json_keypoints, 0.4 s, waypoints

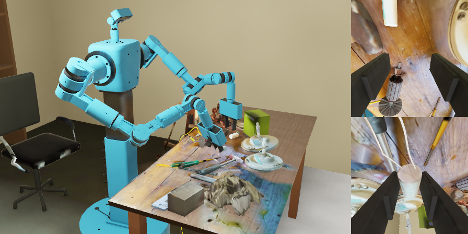R 585 -41 90, 24 42 -88, -82 56 4, 26. L 587 235 103, 3 4 -100, 84 -54 0, 50. Camera 947 -1678 864, -32 88 -34, 94 34 0
{"right": {"points": [556.2, -91.1, 194.7, 604.2, -54.0, 88.7, 566.6, -28.3, 90.4]}, "left": {"points": [583.0, 229.9, 222.9, 616.3, 216.1, 103.2, 557.4, 254.1, 103.0]}}

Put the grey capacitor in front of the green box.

{"right": {"points": [518.1, 6.9, 205.3, 561.2, 43.1, 98.0, 532.1, 61.7, 98.1]}, "left": {"points": [573.3, 142.0, 257.7, 603.8, 124.0, 137.8, 543.8, 160.6, 137.6]}}
